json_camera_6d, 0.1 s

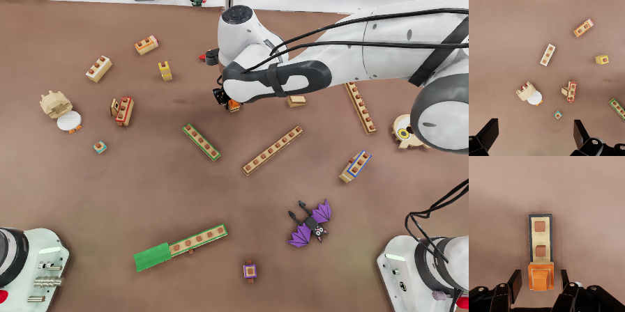R -2 -184 887, -3 37 93, 93 -33 16, 53. L -506 -432 484, -1 42 91, 100 1 1, 90. Camera 790, 3 -37 -93
{"right": {"position": [-0.002, -0.184, 0.887], "rotation": [-0.371, -0.867, 0.334, 0.928, -0.335, 0.162], "gripper": 0.053}, "left": {"position": [-0.506, -0.432, 0.484], "rotation": [0.006, -0.909, 0.416, 1.000, 0.010, 0.007], "gripper": 0.090}}

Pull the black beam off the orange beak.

{"right": {"position": [-0.003, -0.184, 0.889], "rotation": [-0.368, -0.870, 0.328, 0.929, -0.332, 0.163], "gripper": 0.054}, "left": {"position": [-0.506, -0.432, 0.484], "rotation": [0.006, -0.909, 0.416, 1.000, 0.010, 0.007], "gripper": 0.090}}
